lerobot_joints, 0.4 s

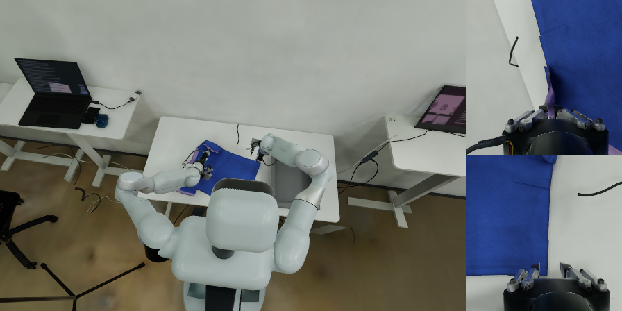R joints 33 70 -107 66 66 -25 -27, 618 -130 74, 21 16 -97, 96 -22 17, 36. L joints 6 -48 74 -79 15 32 -9, 649 173 54, 86 -18 -47, -38 37 -85, 10. Camera -128 -29 1466, 47 3 -88, 11 -99 2
{"right_j1.pos": 32.6, "right_j2.pos": 69.7, "right_j3.pos": -106.6, "right_j4.pos": 65.6, "right_j5.pos": 65.8, "right_j6.pos": -25.3, "right_j7.pos": -27.0, "right_grip.pos": 39, "left_j1.pos": 5.6, "left_j2.pos": -48.2, "left_j3.pos": 74.1, "left_j4.pos": -79.3, "left_j5.pos": 15.1, "left_j6.pos": 32.3, "left_j7.pos": -9.3, "left_grip.pos": 11}

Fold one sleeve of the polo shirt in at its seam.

{"right_j1.pos": 33.4, "right_j2.pos": 70.4, "right_j3.pos": -108.4, "right_j4.pos": 65.6, "right_j5.pos": 67.6, "right_j6.pos": -24.4, "right_j7.pos": -26.5, "right_grip.pos": 39, "left_j1.pos": 6.6, "left_j2.pos": -49.4, "left_j3.pos": 73.9, "left_j4.pos": -77.1, "left_j5.pos": 15.4, "left_j6.pos": 32.1, "left_j7.pos": -10.7, "left_grip.pos": 28}
